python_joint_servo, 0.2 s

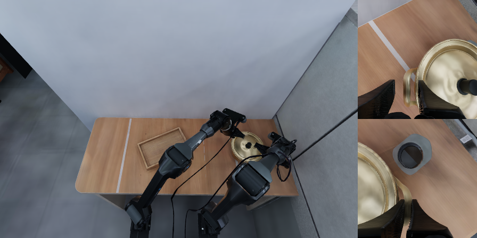R joints -49 103 -73 5 53 -12, 272 -429 92, 21 -12 -97, -61 -79 -4, 10. L joints -46 135 -126 -11 60 -5, 396 -272 103, 20 -43 -88, -60 -77 24, 32. Camera -101 -31 955, 56 4 -83, 5 -100 -1
right.servo_j([-0.853, 1.800, -1.274, 0.085, 0.916, -0.205])
right.gripper.move(0.010)
left.servo_j([-0.794, 2.364, -2.206, -0.199, 1.047, -0.095])
left.gripper.move(0.032)

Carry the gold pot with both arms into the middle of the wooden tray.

right.gripper.move(0.000)
left.servo_j([-0.793, 2.371, -2.207, -0.207, 1.032, -0.082])
left.gripper.move(0.024)
